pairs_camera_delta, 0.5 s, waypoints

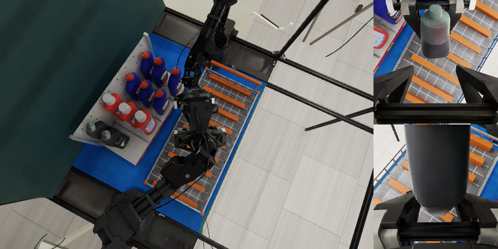R 32 -21 797, 6 89 45, -100 8 -4, 41. L 38 20 669, -1 -28 96, 100 -4 0, 59. Camera 1029, 0 -21 -98

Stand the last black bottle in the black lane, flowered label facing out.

R: position x=-1 y=+0 z=+0 rotation rx=-0.1 ry=+0.0 rz=+0.1 grip=-41 | L: position x=-2 y=-16 z=+14 rotation rx=-0.6 ry=-2.9 rz=-3.2 grip=+1
